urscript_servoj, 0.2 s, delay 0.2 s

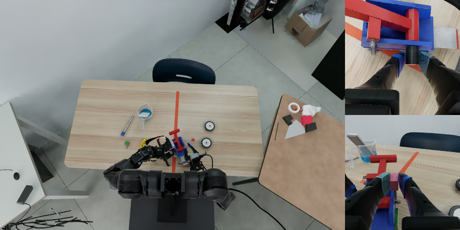R joints -13 22 -43 63 24 -9 55, 226 -74 111, 93 37 2, 37 -93 -5, 9. L joints -12 -34 59 82 -29 -22 17, 199 4 61, 18 -70 -69, -91 -39 16, 17. Camera -41 -6 1324, 35 1 -94, 2 -100 -1
servoj([-0.2347, 0.3819, -0.7427, 1.1020, 0.4235, -0.1648, 0.9630]) # right
rq_move(230) # right
servoj([-0.2085, -0.5915, 1.0257, 1.4371, -0.4982, -0.3870, 0.2955]) # left
rq_move(207) # left

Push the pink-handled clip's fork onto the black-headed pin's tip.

servoj([-0.2073, 0.3452, -0.7516, 1.0102, 0.4164, -0.1563, 1.0057]) # right
rq_move(255) # right
rq_move(255) # left
